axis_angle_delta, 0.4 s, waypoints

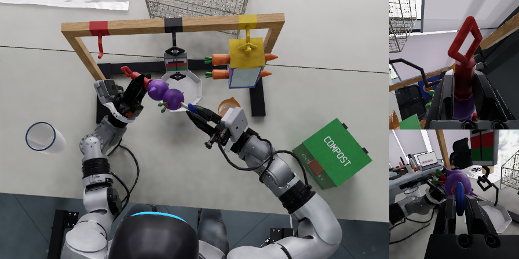R 313 -16 181, 49 87 -1, 85 -48 -22, 9. L 382 98 173, 67 -50 55, -43 35 83, 18. Camera 86 -43 927, 24 2 -97, 10 -100 0

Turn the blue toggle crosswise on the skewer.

right position: 0.0 -0.1 0.4; rotation: 0.81 -0.54 -0.20 19.4; gripper: 0.0
left position: 0.0 -0.1 0.0; rotation: -0.09 -0.13 -0.99 0.2; gripper: 0.1
